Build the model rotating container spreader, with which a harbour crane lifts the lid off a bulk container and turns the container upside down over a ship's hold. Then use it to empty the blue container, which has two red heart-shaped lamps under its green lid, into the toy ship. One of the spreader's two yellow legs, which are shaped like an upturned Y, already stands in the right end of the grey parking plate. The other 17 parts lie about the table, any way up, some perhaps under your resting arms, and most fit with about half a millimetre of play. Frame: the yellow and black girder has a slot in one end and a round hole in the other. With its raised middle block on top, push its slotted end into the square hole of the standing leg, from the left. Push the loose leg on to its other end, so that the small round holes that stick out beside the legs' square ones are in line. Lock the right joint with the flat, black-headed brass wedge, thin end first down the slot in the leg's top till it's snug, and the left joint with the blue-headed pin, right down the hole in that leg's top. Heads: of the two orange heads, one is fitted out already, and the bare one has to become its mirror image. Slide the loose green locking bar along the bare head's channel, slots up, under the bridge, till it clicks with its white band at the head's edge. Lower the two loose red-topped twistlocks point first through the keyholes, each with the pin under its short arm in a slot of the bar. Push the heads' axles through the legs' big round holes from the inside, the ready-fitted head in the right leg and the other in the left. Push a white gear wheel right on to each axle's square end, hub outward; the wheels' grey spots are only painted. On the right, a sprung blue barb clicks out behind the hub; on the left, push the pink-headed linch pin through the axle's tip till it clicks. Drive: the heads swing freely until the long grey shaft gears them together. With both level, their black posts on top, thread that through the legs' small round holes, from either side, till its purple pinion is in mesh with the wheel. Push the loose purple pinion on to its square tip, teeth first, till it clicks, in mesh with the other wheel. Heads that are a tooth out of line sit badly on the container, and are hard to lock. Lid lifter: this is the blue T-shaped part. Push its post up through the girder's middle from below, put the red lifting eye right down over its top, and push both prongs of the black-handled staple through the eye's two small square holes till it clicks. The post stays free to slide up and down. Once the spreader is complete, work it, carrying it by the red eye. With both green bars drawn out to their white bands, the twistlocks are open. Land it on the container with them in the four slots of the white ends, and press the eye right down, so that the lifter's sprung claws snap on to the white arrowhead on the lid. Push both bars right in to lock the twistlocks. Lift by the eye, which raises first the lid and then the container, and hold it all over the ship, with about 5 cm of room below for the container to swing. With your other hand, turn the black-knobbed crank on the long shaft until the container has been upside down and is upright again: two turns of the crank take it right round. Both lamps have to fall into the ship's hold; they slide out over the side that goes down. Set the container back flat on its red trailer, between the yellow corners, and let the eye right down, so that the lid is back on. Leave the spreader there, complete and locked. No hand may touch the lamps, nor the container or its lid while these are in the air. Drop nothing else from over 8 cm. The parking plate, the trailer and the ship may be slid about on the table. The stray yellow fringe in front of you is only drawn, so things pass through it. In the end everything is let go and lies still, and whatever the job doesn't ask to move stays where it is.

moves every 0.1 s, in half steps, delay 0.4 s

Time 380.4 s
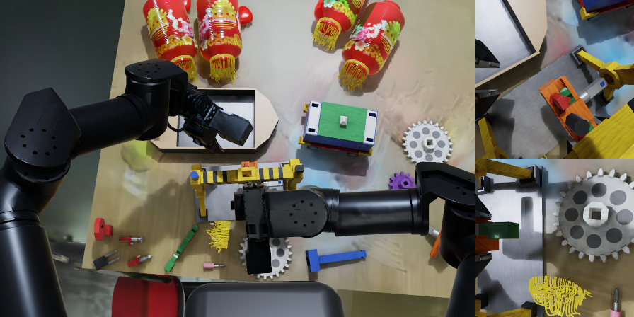C577 R502765292498596527400499494036e585686266 L486764323531593483448501415024e423660282

L504504501
L504506501
L504506501
L504504501
hold
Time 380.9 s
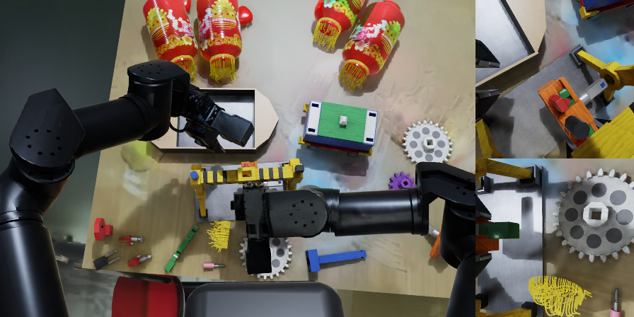C577 R502765292498596527400499494036e585686266 L487765323531593482448501415024e424661282

hold
hold
hold
hold
hold
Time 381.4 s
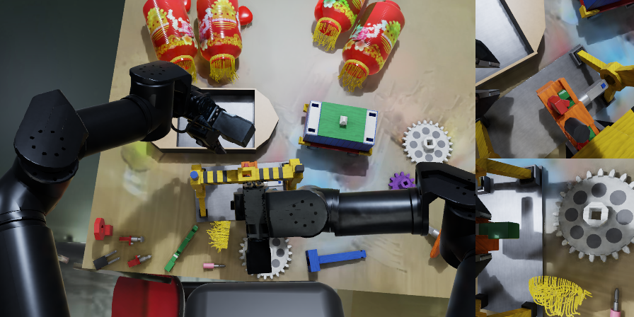C577 R502765292498596527400499494036e585686266 L487766323531593482448501415024e425662282

R504500499
R506500499
R508500498
R508500500
R508500500
R506500501
R506500501
R506502501
R508502500
R508500500
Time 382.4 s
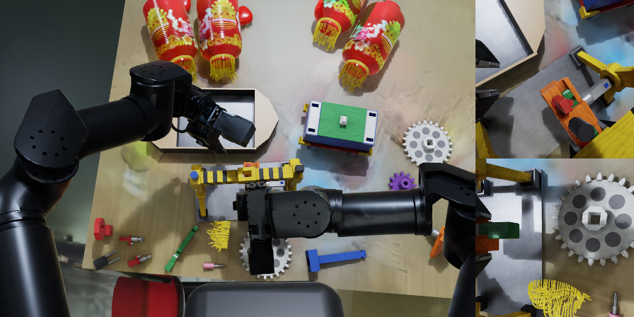C577 R504765292498596527400500494036e586686265 L488766323531593483448501415024e425662282

R508500500
R506500501
R506500501
R506500501
R504502501
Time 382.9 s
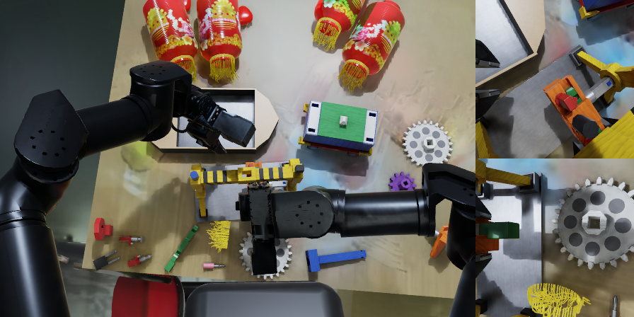C577 R505765292498596527400500494036e587686265 L488766323531593483448501415024e425662282

hold
hold
hold
hold
hold
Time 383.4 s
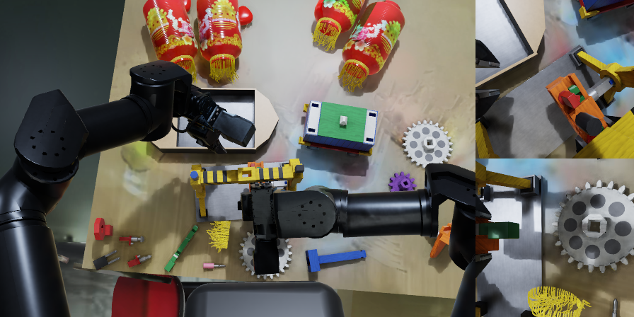C577 R506765292498596527400500494036e588685265 L488766323531593483448501415024e425662282

hold
R504502501500502498490
R504502501499502496490
R513502502
R516500501
R523500502
R522500500
R522500500
R520500500
R514500499
R512500500
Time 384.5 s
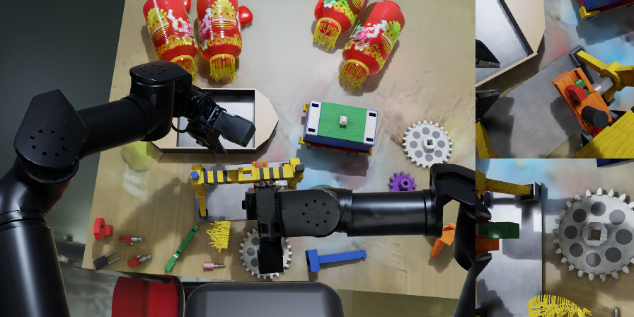C577 R509765292499596527400501495036e590685264 L488766323531593483448501415024e425662282

R514500499
R514500499
R510500500
R508500500
R510500500
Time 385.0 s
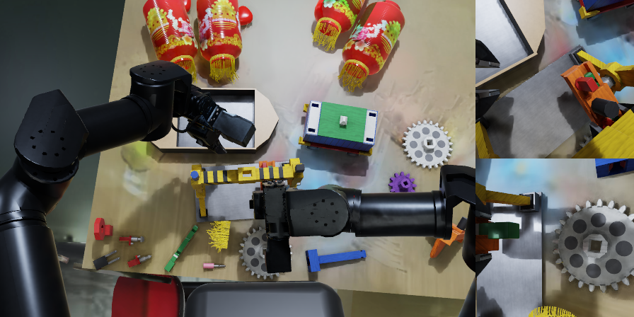C577 R513765292499596527400501495036e593684263 L488766323531593483448501415024e425662282

R512500500
R514502499
R512502500
R510502500
R512502500
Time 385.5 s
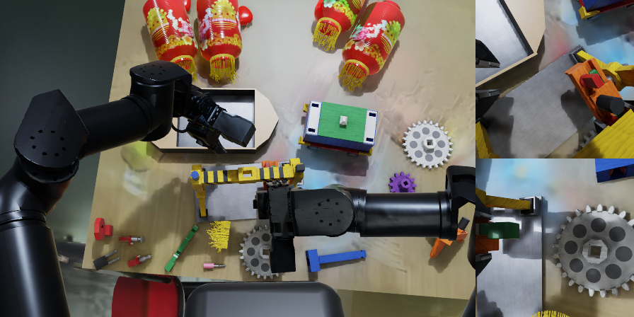C577 R514765292499596527400500494036e594683263 L488766323531593483448501415024e425662282

R512502500
R512502500
R512502500
R512502500
R510502500
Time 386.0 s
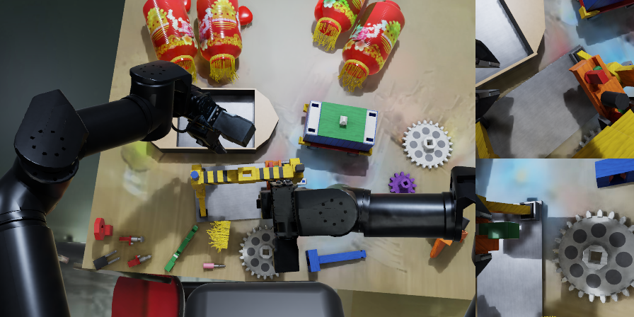C577 R516765293499596527400500494036e596682262 L488766323531593483448501415024e425662282

R510502500
R510502500
R510502500
R510502500
R508502500
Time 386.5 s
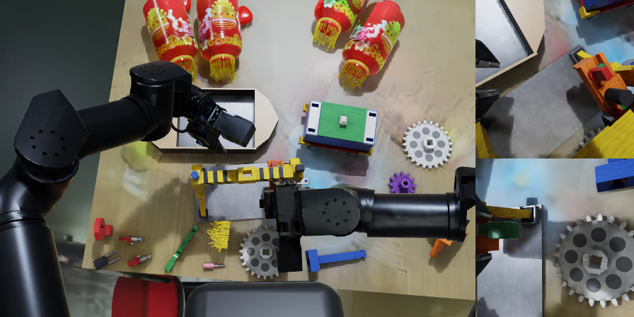C577 R518765293499596527400500494036e597682262 L488766323531593483448501415024e425662282

R506502499
R506502499
R506502499
R506502499
R504502499
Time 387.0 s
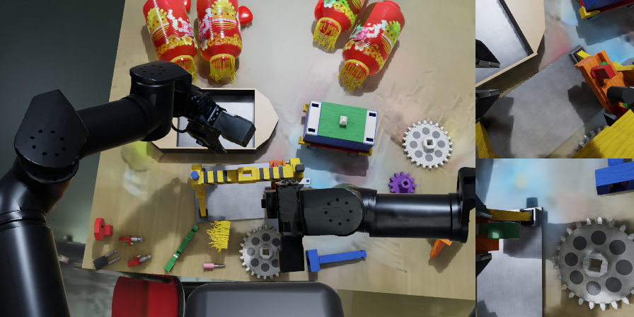C577 R519765293499596527400500495036e597681261 L488766323531593483448501415024e425662282

R504502499
R504502499
R504502499
R504502499
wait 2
R502500500500500500516
R502500500500500500516
R502500500500500500514
R496498501500500500505
R494498499
R494498499
R494498499
R493486497
R493474493
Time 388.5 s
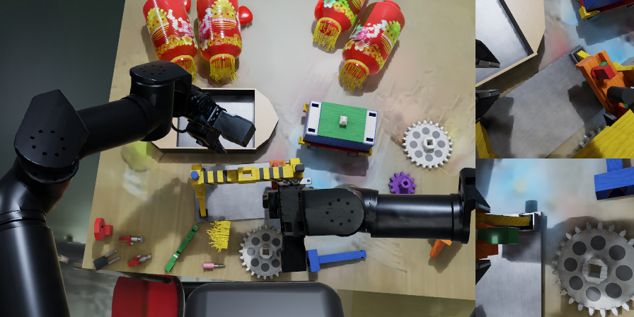C577 R520765293501596527400502495050e598681261 L488766323531593483448501415024e425662282

R491478496
R491478498
R495472495
R495466495
R495470497
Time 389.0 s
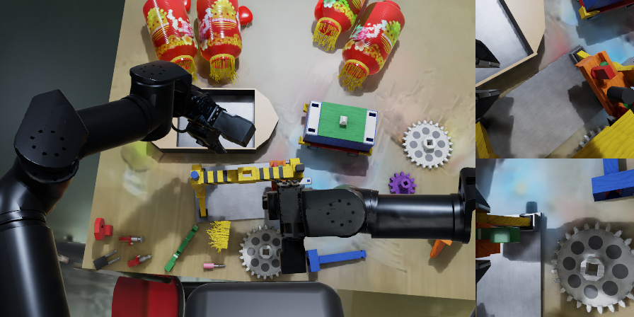C577 R520763292501596526400502495050e598681261 L488766323531593483448501415024e425662282

R497472493501500506500
R500472490502502508500
R502472487500502508500
R509482486498506513500
R515490483499510516500
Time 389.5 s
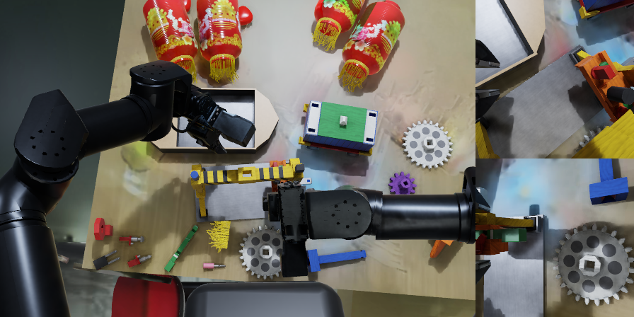C577 R520758290501596526400502495050e600679261 L488766323531593483448501415024e425662282

R521496480499510516500
R521500482498510519500
R524502485498512519500
R526504487498514519500
R518504488497510515500
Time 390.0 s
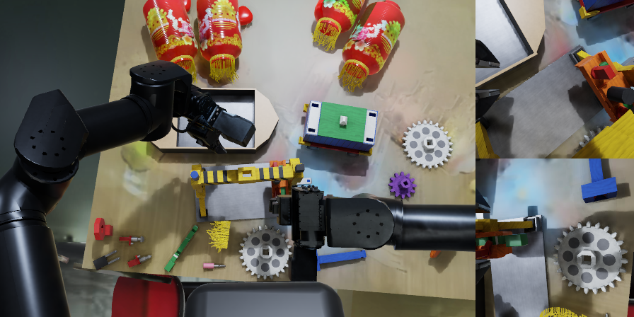C577 R523753287492596527400492501050e607676255 L488766323531593483448501415024e425662282

R521504492497510515500
R517502495497510517500
R523504493497512517500
R517502495499510515500
R517502495498510513500
